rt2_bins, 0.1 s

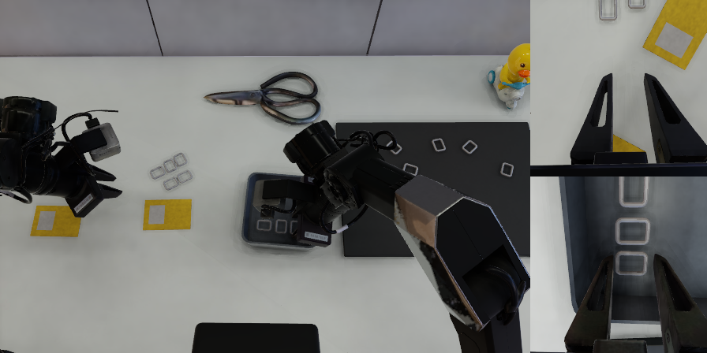R 293 -55 16, 1 34 -94, 100 -7 -1, 32. L 335 247 67, 27 -46 -85, -86 -51 0, 26. Camera -14 -11 855, 42 1 -91, 2 -100 0

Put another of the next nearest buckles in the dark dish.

0 128 128 133 128 128 128 172 128 128 128 128 128 128 186
